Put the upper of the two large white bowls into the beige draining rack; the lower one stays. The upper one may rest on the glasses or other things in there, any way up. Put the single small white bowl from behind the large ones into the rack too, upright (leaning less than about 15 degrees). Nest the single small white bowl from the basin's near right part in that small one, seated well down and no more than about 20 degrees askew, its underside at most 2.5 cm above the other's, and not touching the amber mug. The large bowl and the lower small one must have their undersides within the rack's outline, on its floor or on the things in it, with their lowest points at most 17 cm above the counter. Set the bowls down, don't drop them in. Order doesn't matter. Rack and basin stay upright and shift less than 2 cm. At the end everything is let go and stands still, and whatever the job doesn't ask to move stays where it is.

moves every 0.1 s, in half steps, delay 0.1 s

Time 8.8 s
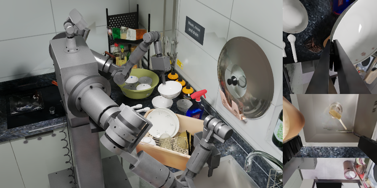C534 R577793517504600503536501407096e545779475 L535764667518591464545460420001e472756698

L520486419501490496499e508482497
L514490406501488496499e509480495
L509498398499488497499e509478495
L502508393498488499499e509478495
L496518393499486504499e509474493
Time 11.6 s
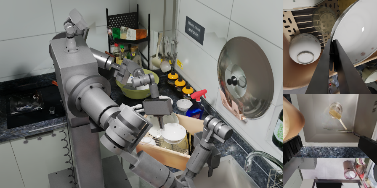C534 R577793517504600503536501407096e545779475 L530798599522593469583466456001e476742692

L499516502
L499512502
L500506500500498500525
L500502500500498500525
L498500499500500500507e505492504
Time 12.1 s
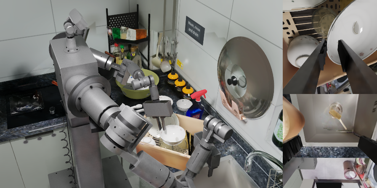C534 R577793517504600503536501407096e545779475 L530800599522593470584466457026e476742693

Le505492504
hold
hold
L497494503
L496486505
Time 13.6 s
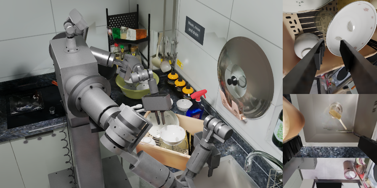C534 R577793517504600503536501407096e545779475 L528791601522593470583466457026e480735698

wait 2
L510488517e504496510
L535456562503504499500e510492539
L557424609503510497500e515488564
L562408631499510497500e515486581
L551414624499508497500e511486575
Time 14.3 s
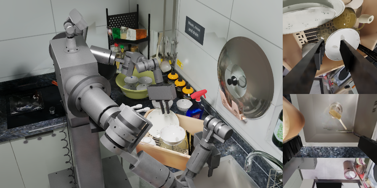C534 R577793517504600503536501407096e545779475 L538776622522593469580465451026e482734706

L531442584499506497500e507490548
L511478530e501496520
L503496503
hold
hold
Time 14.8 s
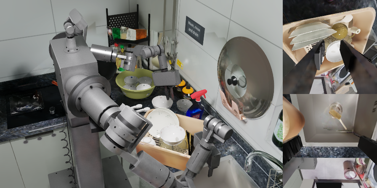C534 R577793517504600503536501407096e545779475 L542769633522592468579464449026e483732719

hold
L511512515503502497500e501500513
L538542561507506492500e499500549
L566578619514510486500e493502592
L579608672519512484500e486500621
L574628711523514486500e473500636
L555632733524514488500e463500634
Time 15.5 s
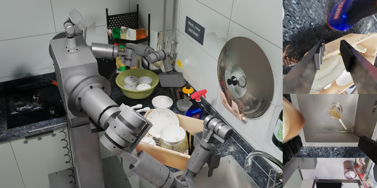C534 R577793517504600503536501407096e545779475 L559792668531593478567463435026e479732739

L528622725520510493500e457498623
L507598686517508496500e460498594
L498560618512504498500e474498554
L497522544e491500518
L499502508
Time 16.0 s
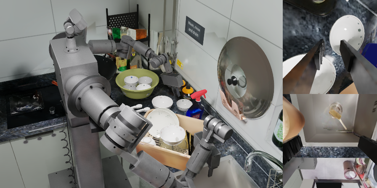C534 R577793517504600503536501407096e545779475 L563814707533594488561469427026e472732761

hold
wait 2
L505512498
L508524497
L506526496
L507526494499502502500
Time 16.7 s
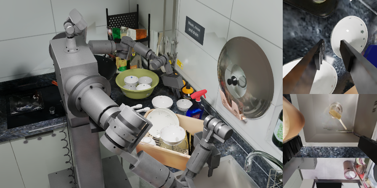C534 R577793517504600503536501407096e545779475 L564817707533593488561469427026e472734759

L504520495
L503516497
L505518498
L506518496
L506518496
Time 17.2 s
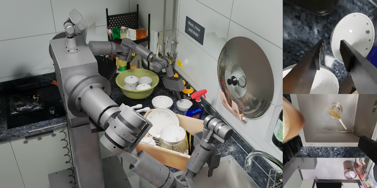C534 R577793517504600503536501407096e545779475 L566822706533594488560469426026e473736756

L505518498
L505518498
L503512497
L501506498
L501506498
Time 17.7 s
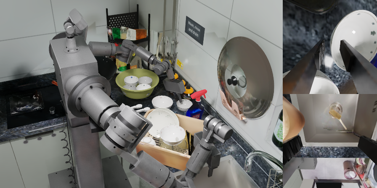C534 R577793517504600503536501407096e545779475 L567826706533594488560469426026e473737753

L501504498500500500474
L500502500500500500474
hold
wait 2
L498488499
L500476500
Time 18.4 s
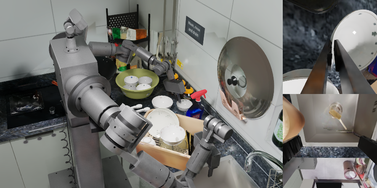C534 R577793517504600503536501407096e545779475 L567826706532594488560469426005e473737753

L502478501
L502478501
L502472501
L502476501
L502490501
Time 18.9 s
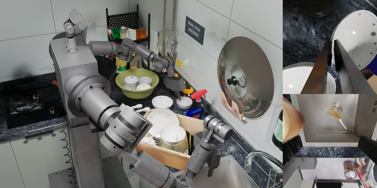C534 R577793517504600503536501407096e545779475 L567819706532594488560469426005e474734755

hold
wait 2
L492470473495504502496e504488501
L461392404484522508496e509462504
L415302343477548510496e514432508
L367246328475566507496e514414512
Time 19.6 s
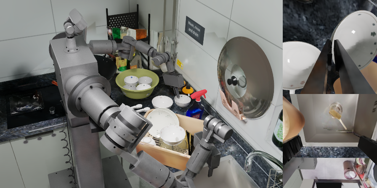C534 R577793517504600503536501407096e545779475 L556796686523593472547464420005e475726756

L332242361482576501496e511412511
L336288415491572496496e505424509
L391372460496548494496e502452505
L462454487498518495496e501482503
L494492498
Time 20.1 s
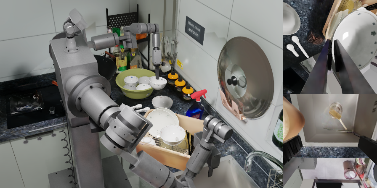C534 R577793517504600503536501407096e545779475 L523751665504590457503457410004e477711758

hold
hold
hold
L504512484503502499496e507506483
L512546442505512498496e523526442
L513584389507524494496e534554393
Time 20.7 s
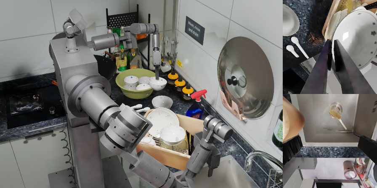C534 R577793517504600503536501407096e545779475 L525755659504591459498459409004e479715749

L500610345508532490496e533576354
L479622317509536489496e518588328
L455618307506538490496e496588322
L438598317504536491496e480576337
L436570353501530492496e471558370
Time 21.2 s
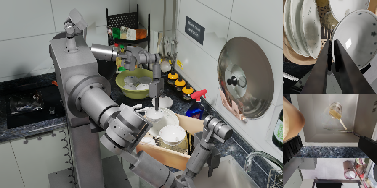C534 R577793517504600503536501407096e545779475 L519785613502593464465467412005e482732713

L454538410500518494496e477534424
L481512467501506498496e490512472
L496502494
hold
hold
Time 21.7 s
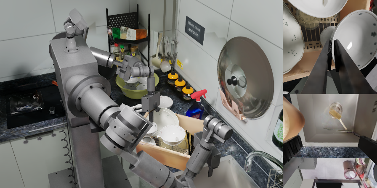C534 R577793517504600503536501407096e545779475 L513790601501593464457468415005e479739698

hold
L498512499
L498524499499502502496
L497524501
L499522502
L500522500
L500520500e501498507
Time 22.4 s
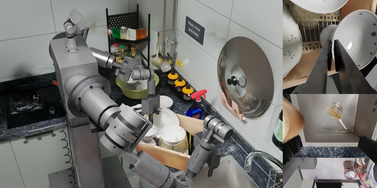C534 R577793517504600503536501407096e545779475 L513796601500593464456468416005e478741698

L500520500e503496508
L503516503
L501512503
L500506500500500500522
L500502500500500500522
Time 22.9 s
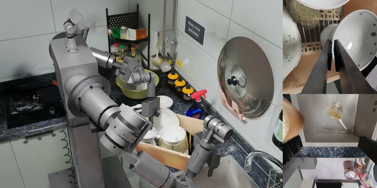C534 R577793517504600503536501407096e545779475 L513800601500593464456468416019e478741699

L500500500500500500506
hold
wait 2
L500492504
L500484506
L501482507
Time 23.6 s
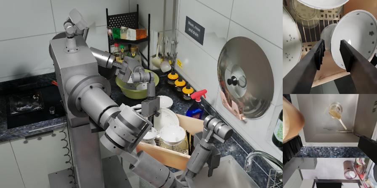C534 R577793517504600503536501407096e545779475 L513798602500593464456468416026e478741700

L501482507
L500482506e510480513
L500482506e510478513
L502478505
L502474501
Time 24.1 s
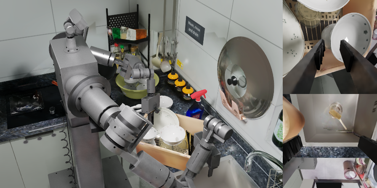C534 R577793517504600503536501407096e545779475 L513793604500593464456468416026e480737702

L500478500
L500488500
hold
hold
hold
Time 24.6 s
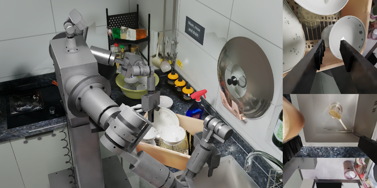C534 R577793517504600503536501407096e545779475 L513790604500593464456468416026e480736702

L502496501501502498500e500502500
L511488504500506494500e496508499
L519476512499512487500e494518500
L529464520499516482500e491526501
L539458533501518481500e488532497
L545456548502516479500e485538494
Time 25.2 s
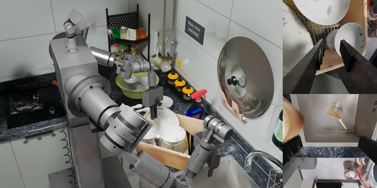C534 R577793517504600503536501407096e545779475 L520782609509593465442476422026e478741702

L552458564505514478500e482544497
L553464584506512479500e479546494
L549474604509508484500e474552494
L539490622511504489500e471552491
L525508635512500496500e469552492
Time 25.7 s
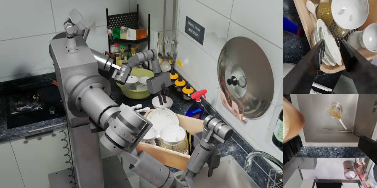C534 R577793517504600503536501407096e545779475 L534774637523593471432494427026e472753700

L508526641513498505500e470550490
L487540639511496511500e468548489
L467550629509494515500e465546490
L454554615508496518500e470540490
L448552598505496519500e474532490
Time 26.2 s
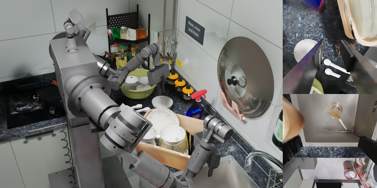C534 R577793517504600503536501407096e545779475 L529785675513598483435496424026e464765698

L449544574503496519500e478526491
L458532550502498516500e483516493
L476518527501498509500e491510494
L491508507e496504499
hold
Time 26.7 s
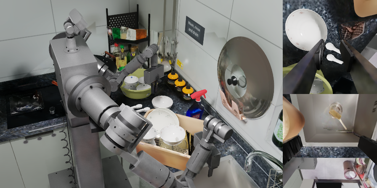C534 R577793517504600503536501407096e545779475 L520792687502599485438490423026e460770696

hold
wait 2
L502500505e502498501
L508500518e504498501
L515498538501498496500e506496502
L519498555502496494500e506496502
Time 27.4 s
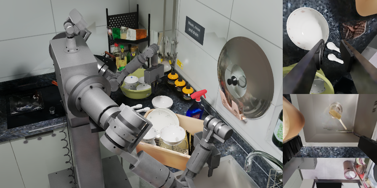C534 R577793517504600503536501407096e545779475 L522792691503599486438491422026e461770696

L520502568502496494500e507494503
L516504582501496496500e509494504
L508508592503496497500e511492504
L501512600506496500500e512492503
L489518601507496505500e514488503
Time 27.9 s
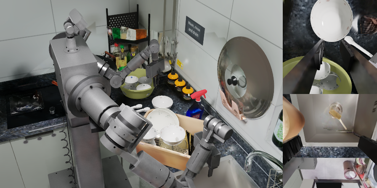C534 R577793517504600503536501407096e545779475 L525794716506599491441496419026e463768697

L477522599504498506500e513488501
L466526596505502509500e513488501
L454530587504504512500e513488501
L444534574501504518500e513486499
L438534563501506520500e513486499
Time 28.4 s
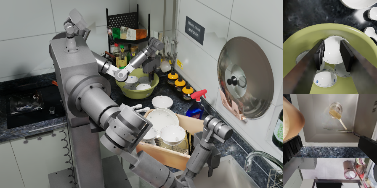C534 R577793517504600503536501407096e545779475 L513802741495600495440493420026e467765697

L436530552499510519500e512486498
L434528540496512520500e512486498
L437524528494512521500e512486498
L444520521493512519500e512486498
L452516513491512516500e510488497
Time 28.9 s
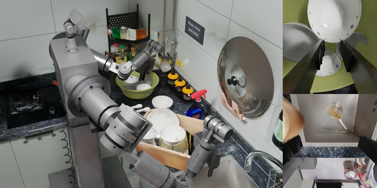C534 R577793517504600503536501407096e545779475 L496810752475597494434478428026e469762696

L460512508492510514500e507490499
L473508504496508509500e505494498
L485504500498504506500e501498496
L494502500e502498501
hold
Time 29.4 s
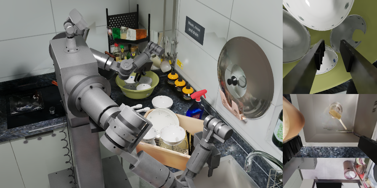C534 R577793517504600503536501407096e545779475 L489812753466594492432470433026e470760696

hold
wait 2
L498512499
L494522500
L492526499498500499500
L492526499
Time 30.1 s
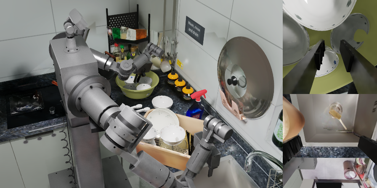C534 R577793517504600503536501407096e545779475 L488815753467594491432470433026e469762696

L494518500
L494518500e483522504
L492524499e480526503
L494516500
L494514498
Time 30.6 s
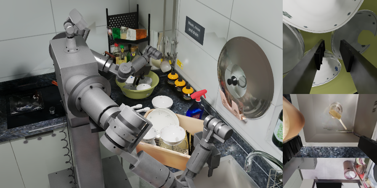C534 R577793517504600503536501407096e545779475 L486821753467594491432470433026e466766696

L490522498
L493516497
L496508499
L498506499e487516506
L500504500501500498474e489514506
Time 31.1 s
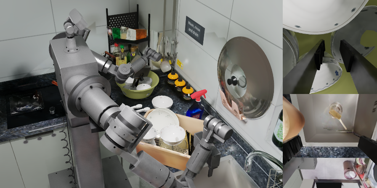C534 R577793517504600503536501407096e545779475 L485824753467594491432470433026e465768696

L499502502503500499474
hold
hold
hold
hold
